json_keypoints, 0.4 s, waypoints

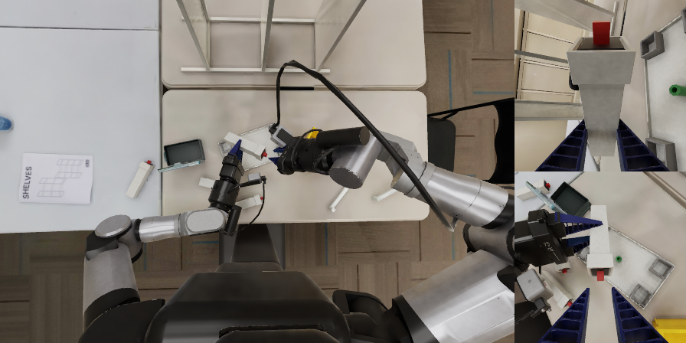R 368 -77 224, 13 57 -81, 83 -52 -23, 30. L 412 30 154, 90 -32 -30, -37 -18 -91, 34. Camera 299 0 849, 2 -4 -100, 0 -100 4
{"right": {"points": [352.8, -144.6, 322.1, 347.6, -63.7, 230.2, 389.0, -89.6, 218.7]}, "left": {"points": [304.4, 68.7, 190.0, 402.0, 25.1, 129.2, 421.9, 34.5, 178.3]}}

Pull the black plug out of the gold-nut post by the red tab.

{"right": {"points": [355.9, -128.3, 293.3, 350.0, -46.7, 202.0, 390.8, -72.2, 190.0]}, "left": {"points": [304.2, 68.1, 190.0, 408.1, 27.5, 144.7, 415.5, 31.0, 162.9]}}
